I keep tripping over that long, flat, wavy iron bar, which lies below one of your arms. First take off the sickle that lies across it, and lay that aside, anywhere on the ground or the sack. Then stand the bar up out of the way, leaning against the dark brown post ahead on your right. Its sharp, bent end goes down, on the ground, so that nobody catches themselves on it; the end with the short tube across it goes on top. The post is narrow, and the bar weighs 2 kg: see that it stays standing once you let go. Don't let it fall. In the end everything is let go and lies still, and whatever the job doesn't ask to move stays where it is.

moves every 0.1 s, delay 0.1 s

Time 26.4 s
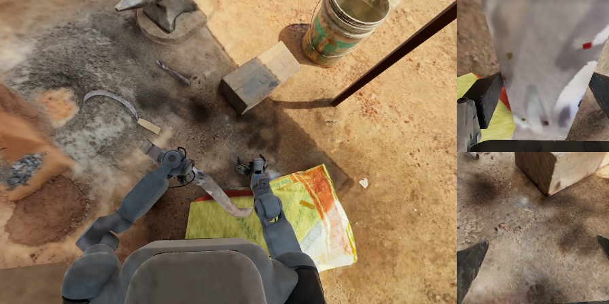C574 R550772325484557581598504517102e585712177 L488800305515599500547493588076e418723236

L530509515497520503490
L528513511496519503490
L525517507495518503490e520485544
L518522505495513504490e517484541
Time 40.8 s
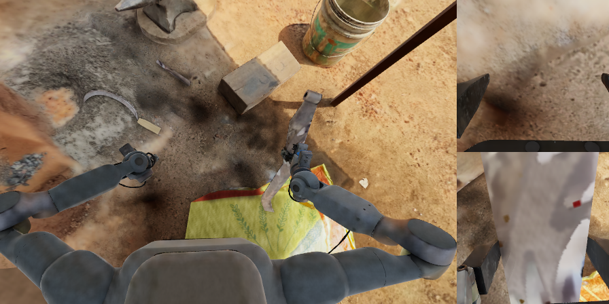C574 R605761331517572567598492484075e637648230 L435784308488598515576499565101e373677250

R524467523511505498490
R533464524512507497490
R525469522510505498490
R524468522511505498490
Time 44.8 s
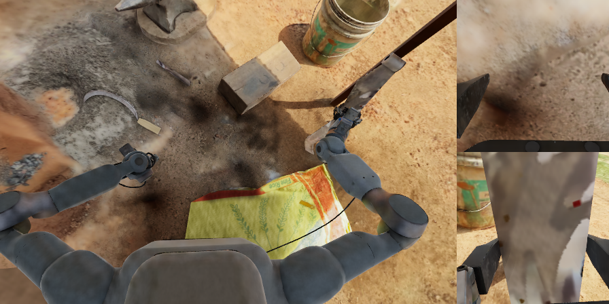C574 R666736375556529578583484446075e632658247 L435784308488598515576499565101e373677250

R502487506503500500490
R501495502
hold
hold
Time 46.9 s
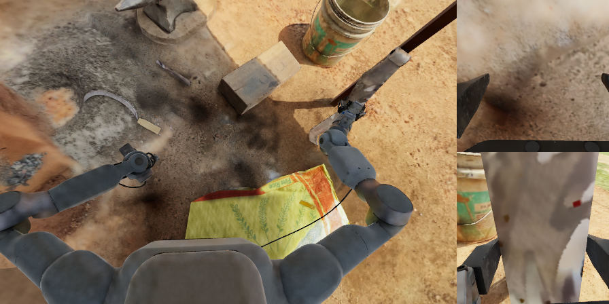C574 R673739384557525578582485445075e627664254 L435784308488598515576499565101e373677250

R500503499
R500503499
R500503499
R500503499
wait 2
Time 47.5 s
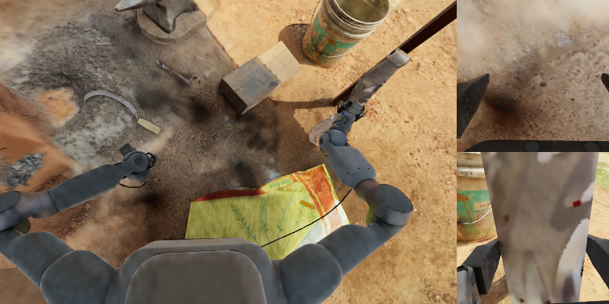C574 R673740383557526578582485445075e627664254 L435784308488598515576499565101e373677250

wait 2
R501501501
R502503503
R502504504
R502504504
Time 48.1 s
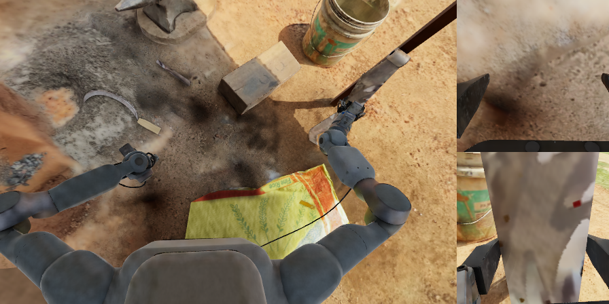C574 R673740385557525578582486445075e627664255 L435784308488598515576499565101e373677250

R501503502
R500500500
R500500500
R498498497
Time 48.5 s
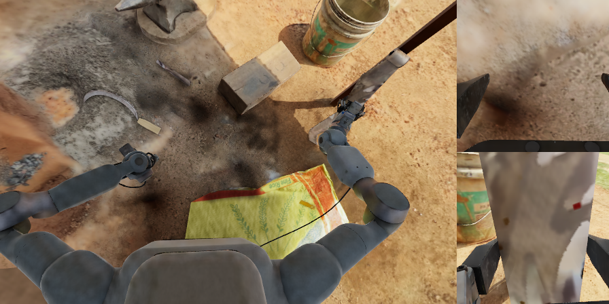C574 R673741385557525578582486445075e627665255 L435784308488598515576499565101e373677250

R498497497
R499497499
R500497501
R500497501
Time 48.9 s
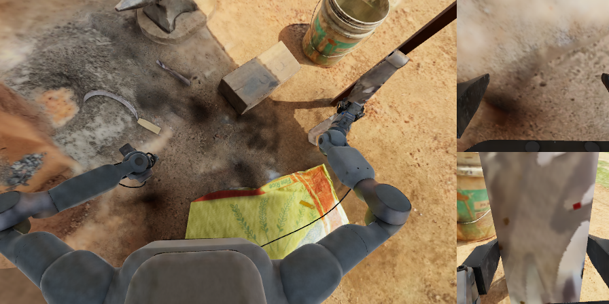C574 R673740384557526578582486445075e627664254 L435784308488598515576499565101e373677250

R500497501
R500498500
hold
hold
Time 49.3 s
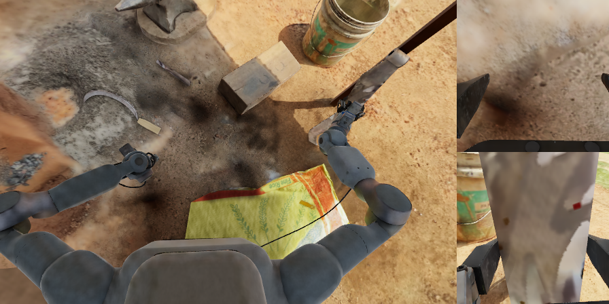C574 R673740384557526578582486445075e627664254 L435784308488598515576499565101e373677250

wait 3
R500500500501500500527
R500500500501500500527
R500503499500500500522
R495521493495499501507
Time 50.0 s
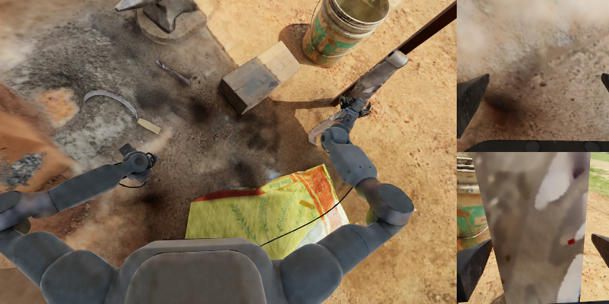C574 R675733386558521579582488444101e627663254 L435784308488598515576499565101e373677250

R494520494496499501500
R496511497
R497506499
R491499490
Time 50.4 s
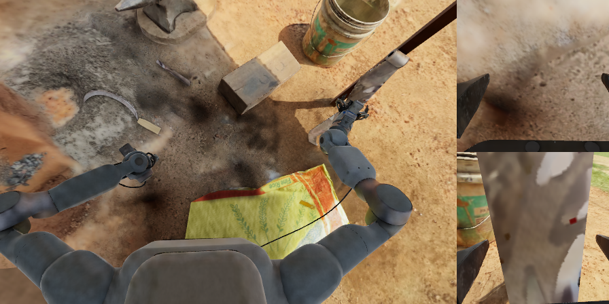C574 R674738384557524579582486445101e628663253 L435784308488598515576499565101e373677250

R484494480
R479489476
R476485477
R476483479
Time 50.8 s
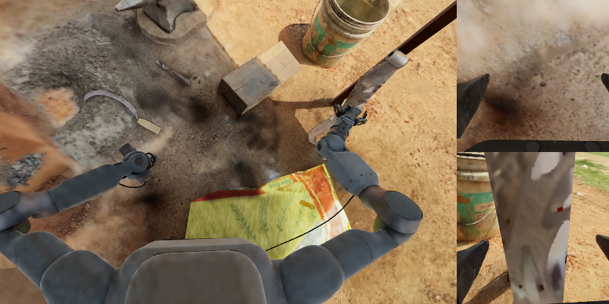C574 R667734375558524578582486444101e631659247 L435784308488598515576499565101e373677250

R483488486
R479481481
R473469471
R479478481
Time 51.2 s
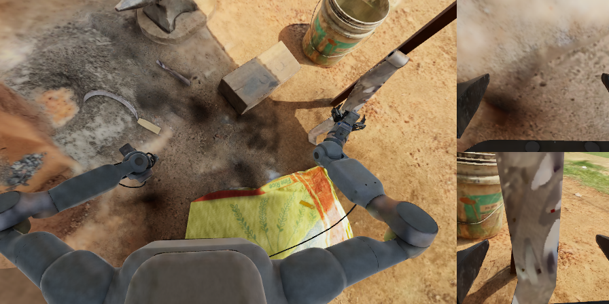C574 R660726365558524578581485444101e634655240 L435784308488598515576499565101e373677250

R488493496
R498499501
hold
hold
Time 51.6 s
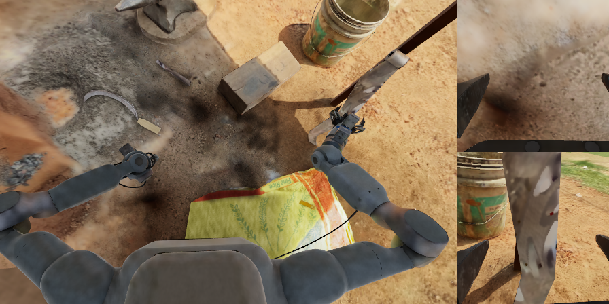C574 R657724364557524579582486445101e636652237 L435784308488598515576499565101e373677250

hold
hold
hold
hold
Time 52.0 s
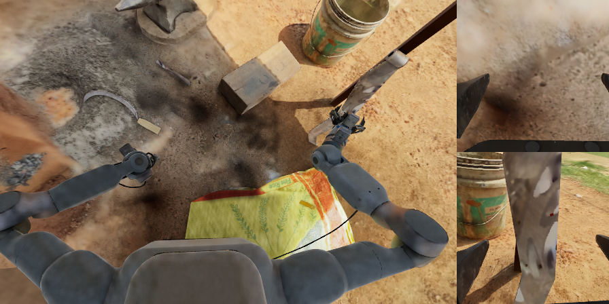C574 R657724364557524579582486445101e636652237 L435784308488598515576499565101e373677250

hold
hold
hold
hold
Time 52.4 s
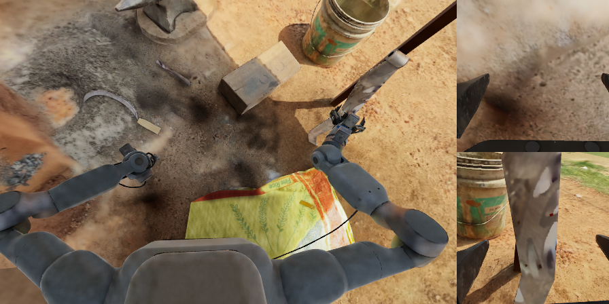C574 R657724364557524579582486445101e636652237 L435784308488598515576499565101e373677250

hold
hold
hold
hold
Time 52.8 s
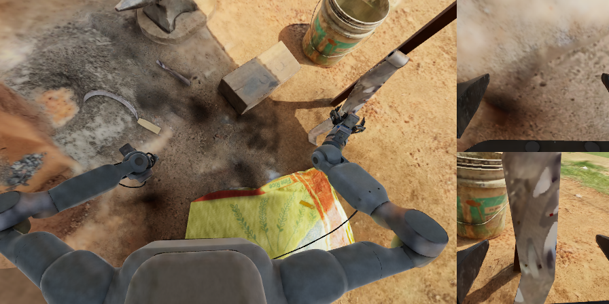C574 R657724364557524579582486445101e636652237 L435784308488598515576499565101e373677250

done
